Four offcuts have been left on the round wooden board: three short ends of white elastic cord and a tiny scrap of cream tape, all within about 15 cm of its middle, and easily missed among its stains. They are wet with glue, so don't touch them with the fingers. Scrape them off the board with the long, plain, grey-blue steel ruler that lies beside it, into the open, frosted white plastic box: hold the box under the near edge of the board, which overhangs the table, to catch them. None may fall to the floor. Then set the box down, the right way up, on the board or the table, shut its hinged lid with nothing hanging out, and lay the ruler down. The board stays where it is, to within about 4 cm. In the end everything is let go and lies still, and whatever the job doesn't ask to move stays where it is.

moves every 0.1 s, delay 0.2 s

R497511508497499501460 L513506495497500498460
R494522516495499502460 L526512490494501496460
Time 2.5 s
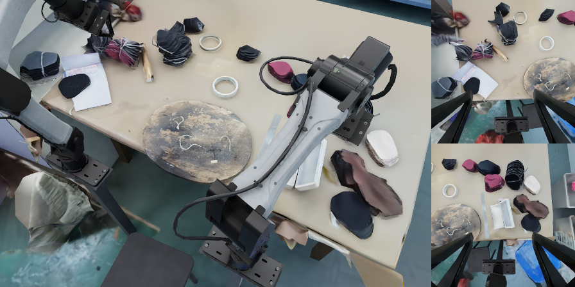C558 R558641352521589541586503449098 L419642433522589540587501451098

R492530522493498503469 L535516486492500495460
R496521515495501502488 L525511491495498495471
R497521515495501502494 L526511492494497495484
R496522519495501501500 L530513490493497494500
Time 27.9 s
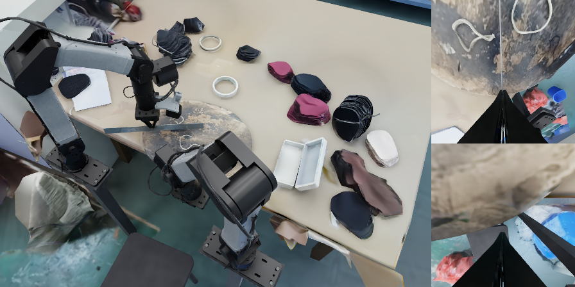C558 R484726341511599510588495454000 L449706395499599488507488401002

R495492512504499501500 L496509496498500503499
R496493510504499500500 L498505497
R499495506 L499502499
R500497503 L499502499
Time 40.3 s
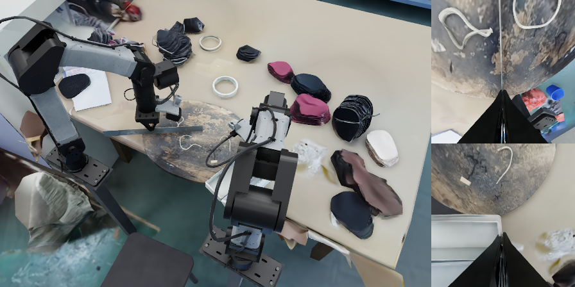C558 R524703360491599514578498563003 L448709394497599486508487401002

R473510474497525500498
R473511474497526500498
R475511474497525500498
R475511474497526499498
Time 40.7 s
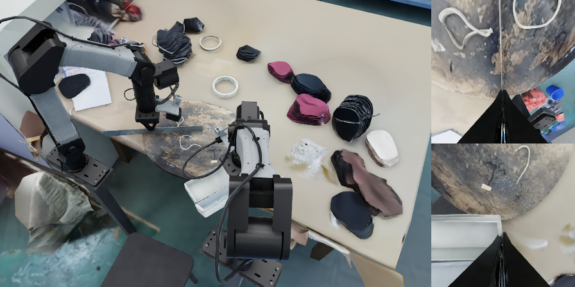C558 R512702353493598516588498548003 L448709394497599486508487401002

R474511473496527499498
R477511473496526499498
R478511473496528499498
R477511473497528498498
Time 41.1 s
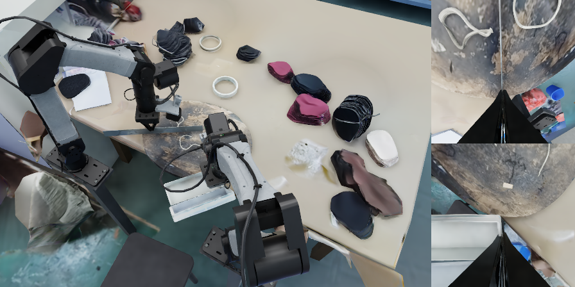C558 R500703346495598517595500532003 L448709394497599486508487401002

R479511475497527497498
R480516477498530497498
R479520479499533497498
R487520486499528496498
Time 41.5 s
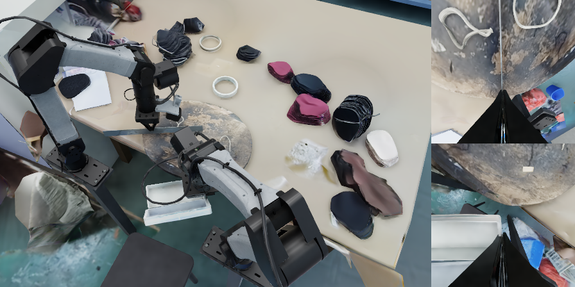C558 R488703337497599516599501514003 L448709394497599486508487401002

R492529494500528496498
R493538500500527496498
R499535498499521495498
R505537500499520494498
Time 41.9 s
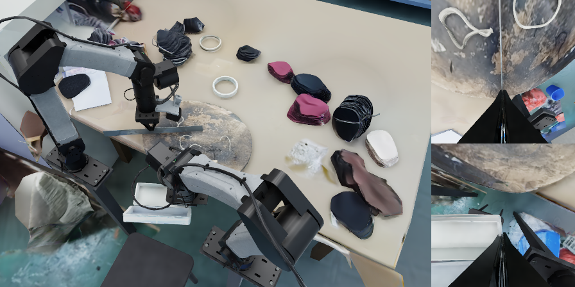C558 R480708334500599516599502490003 L448709394497599486508487401002

R505538505500519495498
R507538505500517495498
R515529507499514494498
R519519511500512494498
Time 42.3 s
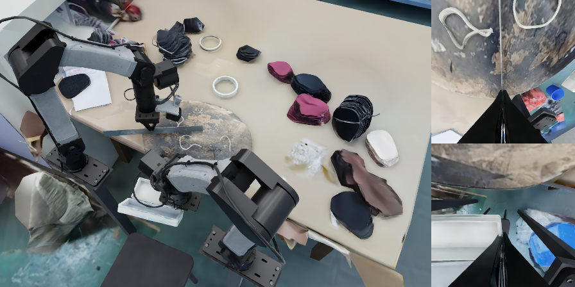C558 R476718335502599515596502471003 L448709394497599486508487401002

R519514514500509495498
R517511514500507495498
R515508512500505495498
R513507512501504496498
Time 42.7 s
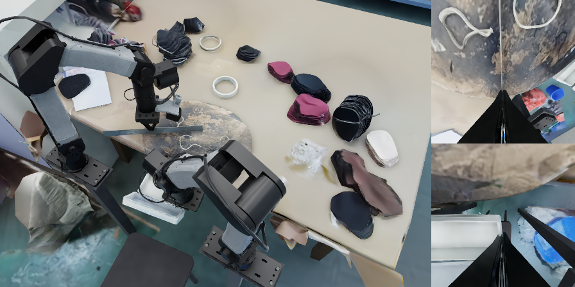C558 R478722338505599513592500461003 L448709394497599486508487401002

R511505513501503496498
R510505513501502496498
R509504514501502496498
R508504512501501497498
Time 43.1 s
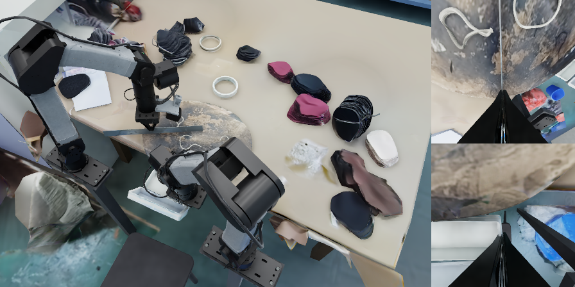C558 R481723340507599512590499456003 L448709394497599486508487401002

R507505509501500497498
R506505507501500496498
R505505506501500496498
R505505506501500496498
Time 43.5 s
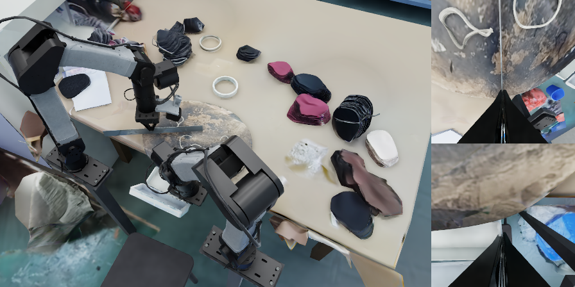C558 R482722342507599512589500454003 L448709394497599486508487401002

R506505506501500496498
R505504505
R503502504
R501501503
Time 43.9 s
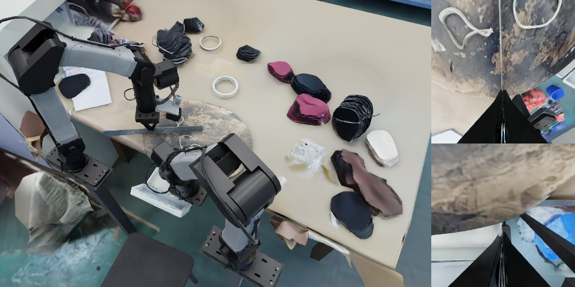C558 R482723342509599512589497454003 L448709394497599486508487401002

hold
hold
hold
hold
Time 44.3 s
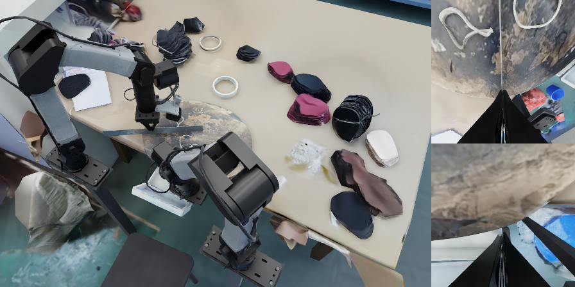C558 R483724343511599513589497454003 L448709394497599486508487401002

L503501498499504500499
L505504496498509501499
L507506498498516501499
L506505500497523501499
L504503503497527501499
L503502506497530501499
